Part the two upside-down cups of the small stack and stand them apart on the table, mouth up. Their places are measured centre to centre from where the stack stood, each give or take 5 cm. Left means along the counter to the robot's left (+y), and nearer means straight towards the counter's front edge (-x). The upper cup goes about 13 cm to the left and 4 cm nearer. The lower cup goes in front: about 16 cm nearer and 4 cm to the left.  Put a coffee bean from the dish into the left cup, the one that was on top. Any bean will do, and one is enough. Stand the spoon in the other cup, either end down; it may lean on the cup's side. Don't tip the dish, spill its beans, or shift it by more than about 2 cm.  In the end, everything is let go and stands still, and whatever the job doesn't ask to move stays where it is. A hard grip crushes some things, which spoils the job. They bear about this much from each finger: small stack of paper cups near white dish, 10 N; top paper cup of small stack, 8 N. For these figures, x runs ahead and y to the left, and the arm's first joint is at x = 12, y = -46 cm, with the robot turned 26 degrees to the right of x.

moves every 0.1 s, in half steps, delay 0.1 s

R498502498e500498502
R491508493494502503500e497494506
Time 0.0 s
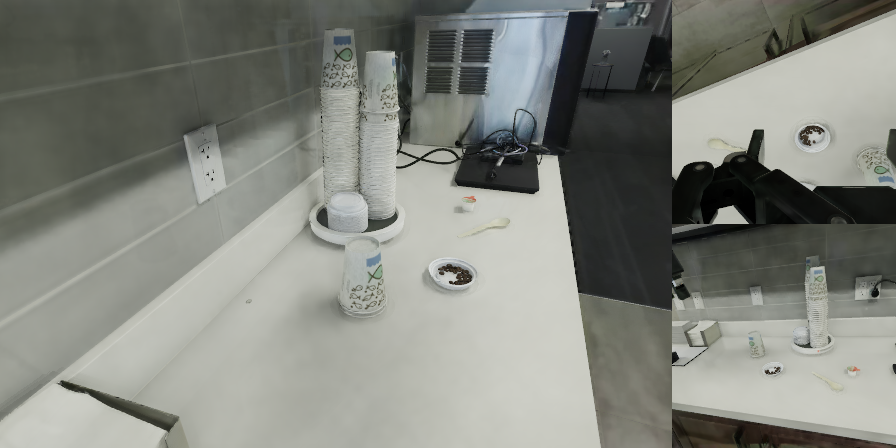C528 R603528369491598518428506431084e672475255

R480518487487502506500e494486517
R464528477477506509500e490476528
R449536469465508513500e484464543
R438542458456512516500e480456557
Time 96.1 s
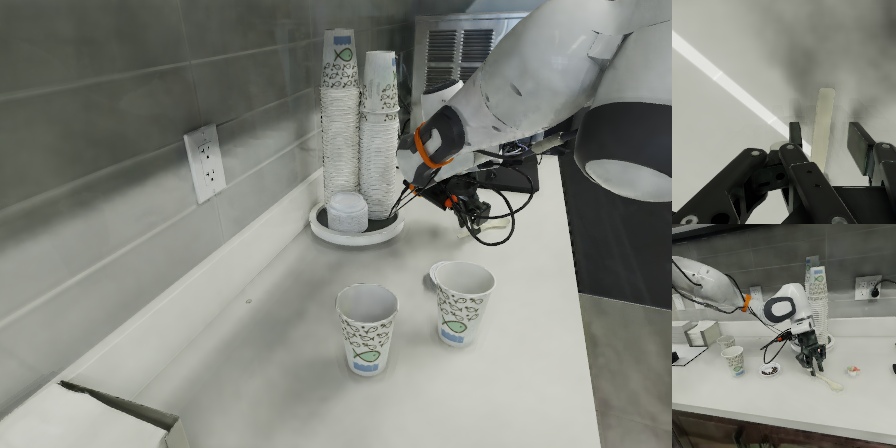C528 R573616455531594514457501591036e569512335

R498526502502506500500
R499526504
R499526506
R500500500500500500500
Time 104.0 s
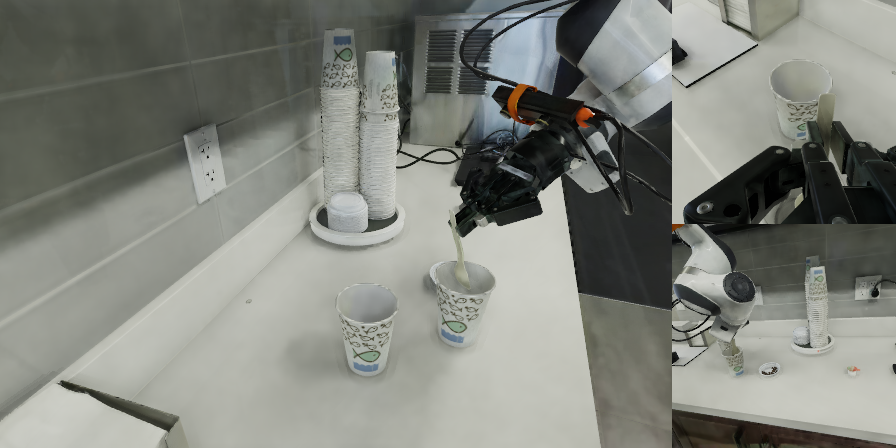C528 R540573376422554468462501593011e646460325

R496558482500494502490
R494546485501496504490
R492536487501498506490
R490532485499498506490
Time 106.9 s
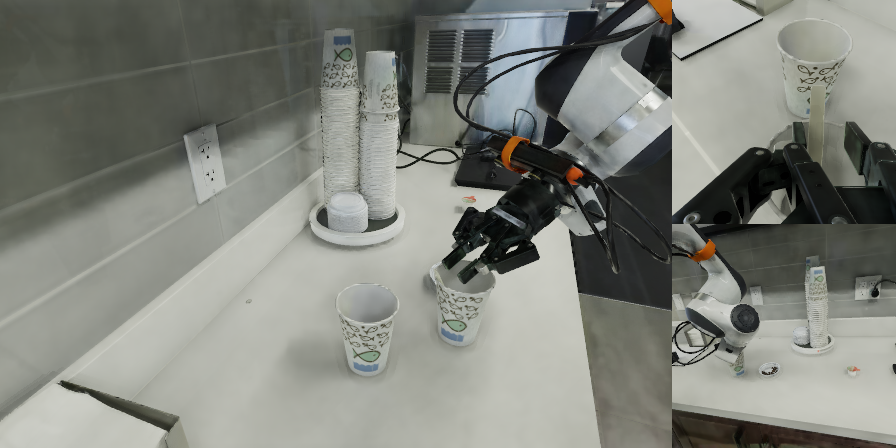C528 R539587374422553466460500592031e646466338

hold
hold
hold
hold
hold
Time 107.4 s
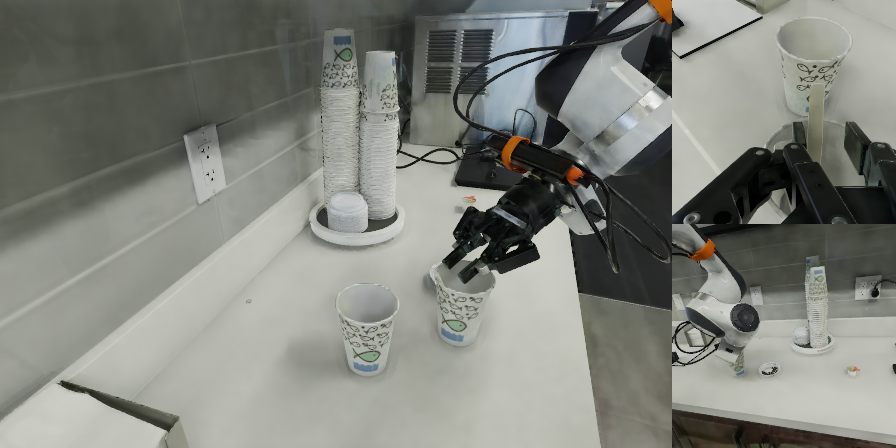C528 R540587374422553466460499592031e646466338

hold
R519470507
R541442517
R560414528
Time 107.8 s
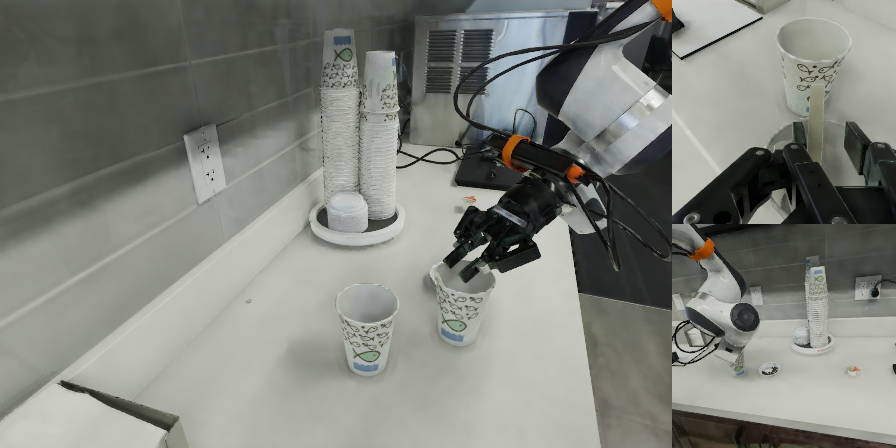C528 R541584374422552466460500592031e645464334

R558432524
R555446521
R541458517501502494500
R521466509e531496477
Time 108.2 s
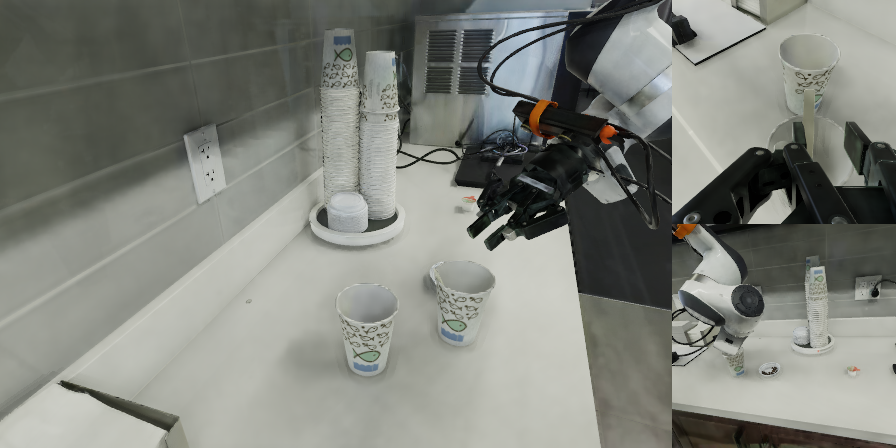C528 R550575378423554466460500592031e641459322

R513470506
R503474504499500508500
R496476501499500510500
R494478499499500510500
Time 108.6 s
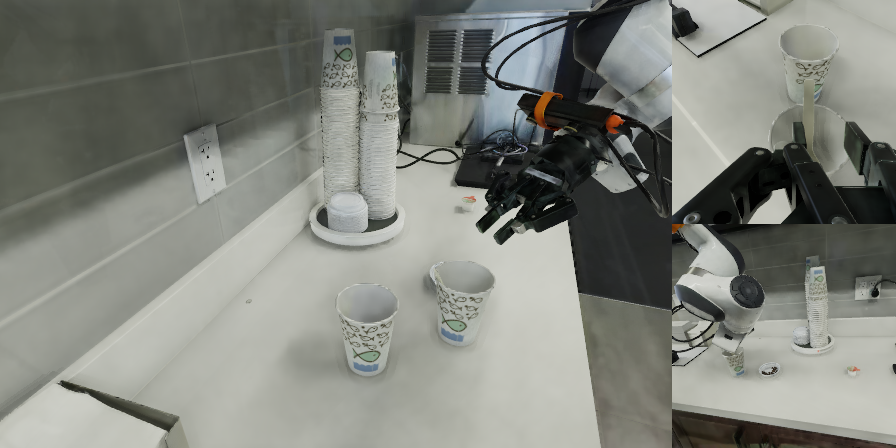C528 R552574379424556466460501592031e641458320

R494478499499500508500
R494480501499500508500
R496486501501500506500
R498492500
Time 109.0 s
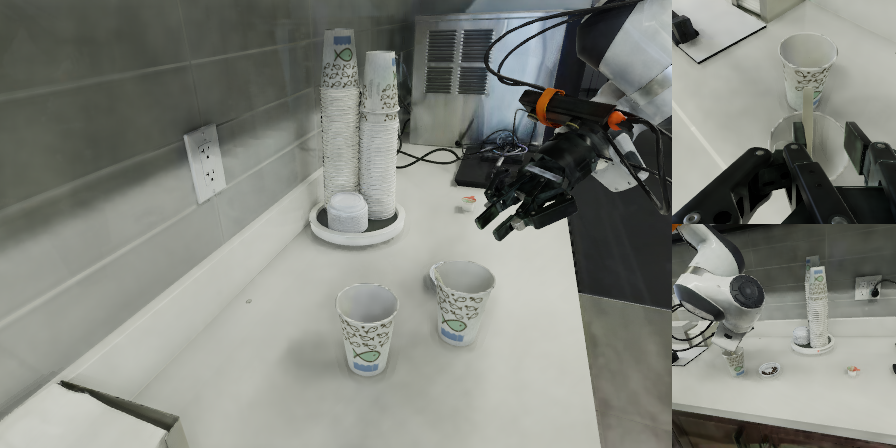C528 R551572379423553466460501592031e644458320

hold
hold
R500504500
R500506502
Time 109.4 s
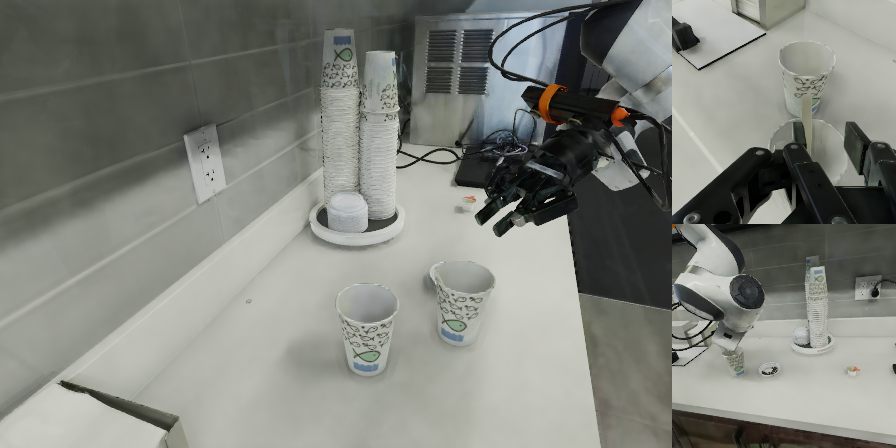C528 R551571378422552466460500592031e645458320

R500506502
R503506504
R503506504
R503506504
R503506504
R502504502
R500504502
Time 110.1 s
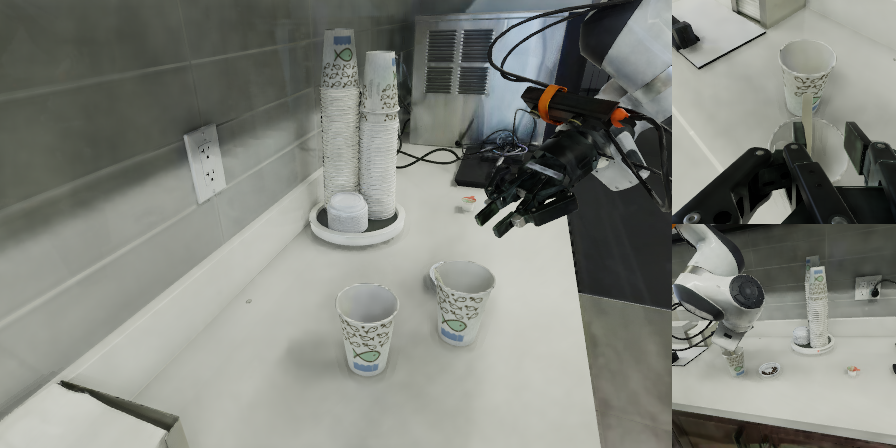C528 R551571379422553466460500592031e645458320

hold
hold
hold
hold
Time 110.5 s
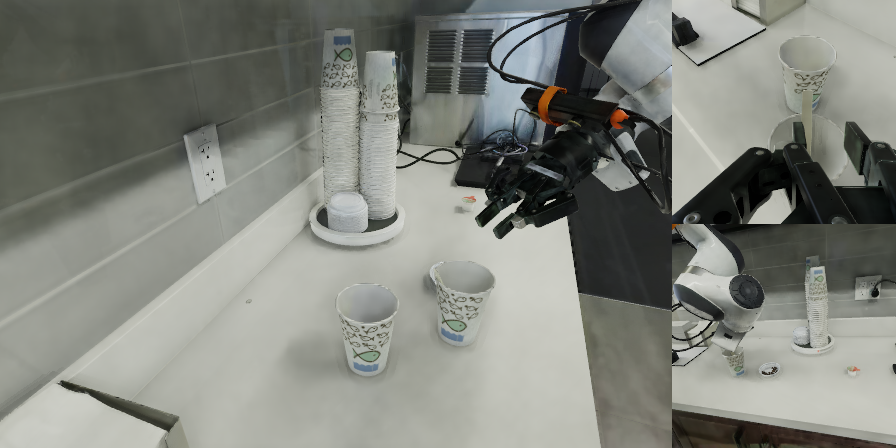C528 R551572379423554466460500592031e644458320

hold
hold
hold
hold
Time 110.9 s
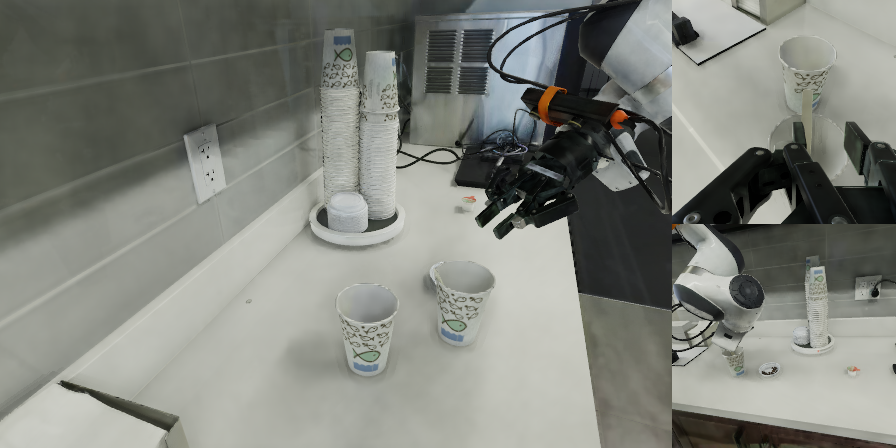C528 R551572379423554466460500592031e644458320

hold
hold
hold
hold
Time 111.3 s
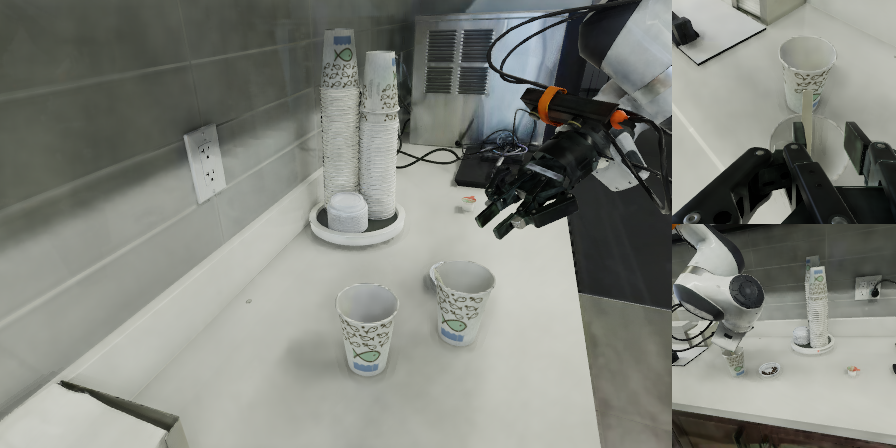C528 R551572379423554466460500591031e644458320

hold
hold
hold
hold
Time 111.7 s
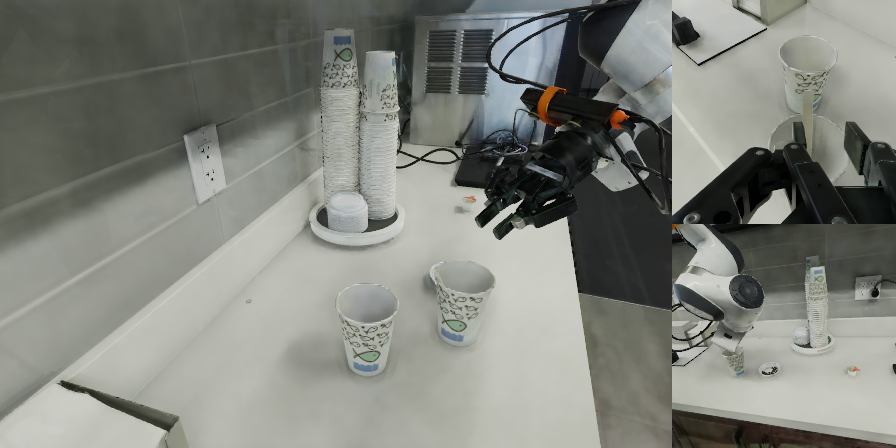C528 R551572379423554466460500591031e644458320

done
